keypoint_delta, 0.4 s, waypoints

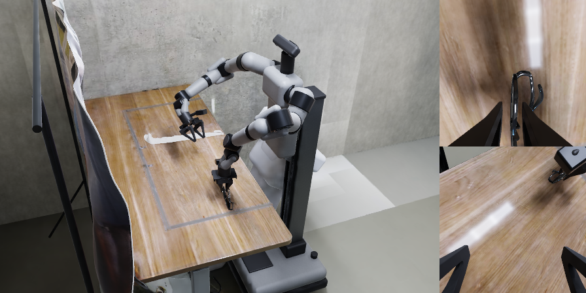R -101 1107 1691, 54 66 -52, -42 -33 -85, 89. L 18 1215 1437, -1 100 0, 98 1 20, 19. Camera 1252, 0 56 83, 100 0 0

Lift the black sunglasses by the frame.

R489536496535418421468435466 L500502502485501496522501503
